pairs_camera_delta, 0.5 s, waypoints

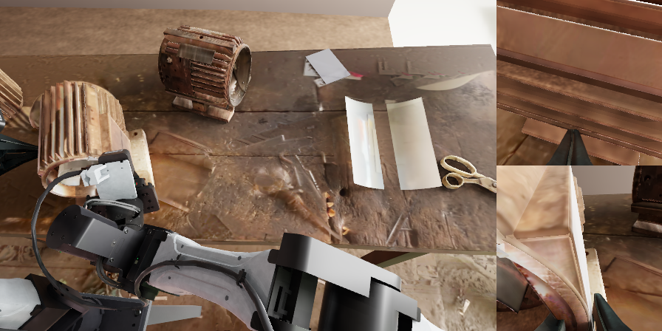R -233 8 521, -29 -69 66, 96 -20 21, 18. L -391 -26 507, 65 -12 75, 59 71 -39, 0. Camera 554, -5 -46 -89

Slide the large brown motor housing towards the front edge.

R: position x=+39 y=-17 z=-18 rotation rx=+3.3 ry=+6.1 rz=+2.3 grip=-18 | L: position x=+37 y=-4 z=-6 rotation rx=+0.9 ry=+6.3 rz=-0.4
